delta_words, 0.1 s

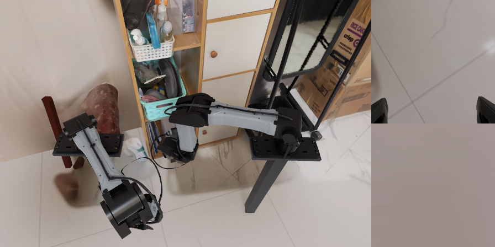R -54 1042 661, -20 67 71, 96 -1 27, 50. L -121 989 310, 58 81 -9, -27 9 -96, 79. Camera 1206, 0 80 61, 100 0 0

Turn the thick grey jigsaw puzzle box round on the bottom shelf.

R left 12 up 48 near 12 tipaway 6 cw 5 tipleft 5 close 42 L right 0 tipaway 0 open 1
